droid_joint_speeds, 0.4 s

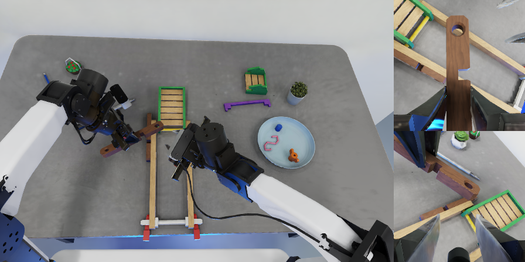R joints 44 85 60 -6 -2 -26, 332 9 189, 57 61 -55, 82 -47 33, 36. L joints -17 99 91 -66 30 34, 341 115 182, 7 -54 -84, -82 -51 26, 24. Camera 3 -1 842, 48 -7 -88, -1 -100 8

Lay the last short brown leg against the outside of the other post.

[0.09, 0.00, -0.19, 0.38, 0.14, -0.64, 0.58, 0.00, -0.01, -0.01, 0.00, 0.03, 0.00, 1.00]
